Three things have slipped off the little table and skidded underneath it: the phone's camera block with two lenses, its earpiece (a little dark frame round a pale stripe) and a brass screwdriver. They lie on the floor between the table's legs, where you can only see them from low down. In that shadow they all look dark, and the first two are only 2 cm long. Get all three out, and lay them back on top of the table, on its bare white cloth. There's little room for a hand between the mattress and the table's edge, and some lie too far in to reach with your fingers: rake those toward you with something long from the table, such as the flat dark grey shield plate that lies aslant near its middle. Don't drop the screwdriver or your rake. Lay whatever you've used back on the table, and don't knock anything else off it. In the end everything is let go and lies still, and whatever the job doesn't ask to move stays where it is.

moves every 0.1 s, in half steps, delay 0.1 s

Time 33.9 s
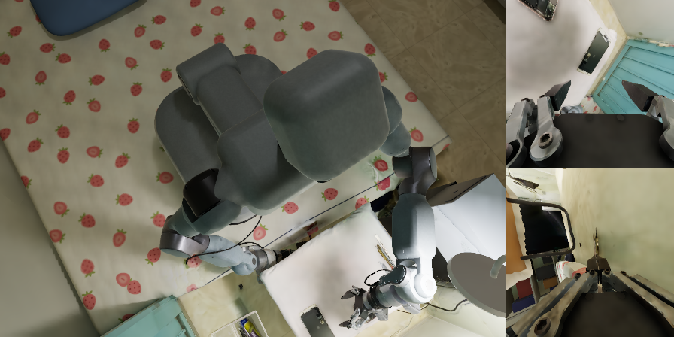C577 R552866242584553513448585489002e438756259 L568787195453579461472445422092e619742313

R502500505506506501498
R504498506507508499498
R496498503504506500498
R488500501
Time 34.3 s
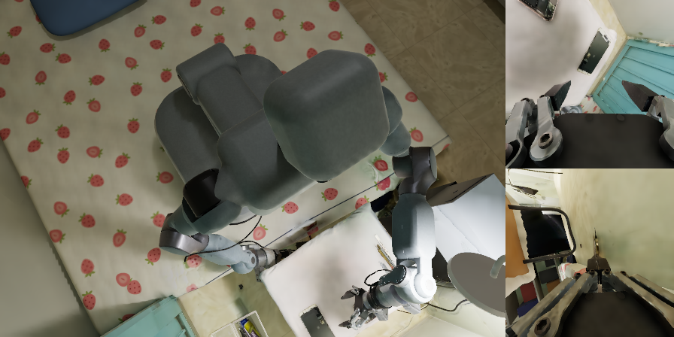C577 R551867243584553512447585494002e438755261 L568787195453579461472445422092e619742313

R486498497503502499498
R484500496502504501498
R484500496
R486498497e486490493
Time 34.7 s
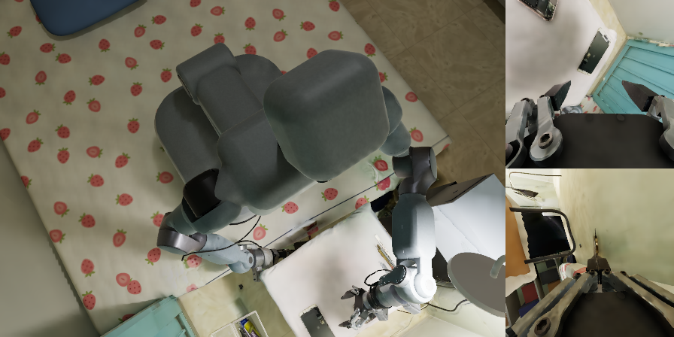C577 R548866242584553511447585495002e436755261 L568787195453579461472445422092e619742313

R491498496499502502498e489492490
hold
hold
hold
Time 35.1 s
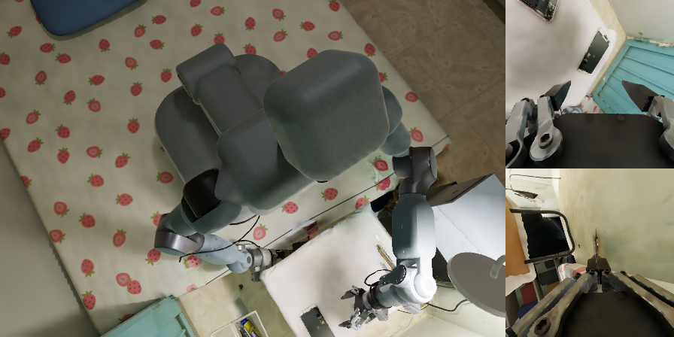C577 R547866242584554510446584495002e434754260 L568787195453579461472445422092e619742313

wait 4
R496500500499502502498
R492498498
R487496495499504502498
R482496491498504504498
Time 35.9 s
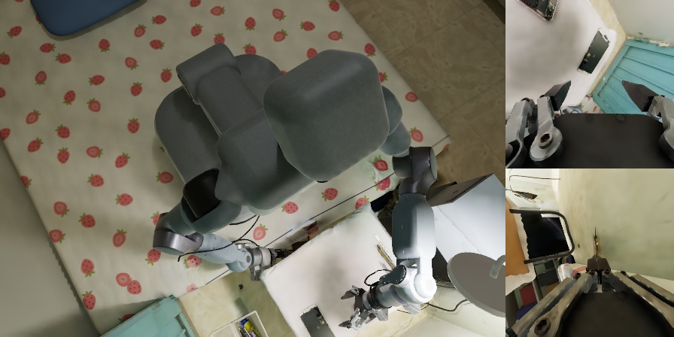C577 R546866241583555509445583496002e433753261 L568787195453579461472445422092e619742313

R479498494498504504498
R478498491
R478500491
R477500488
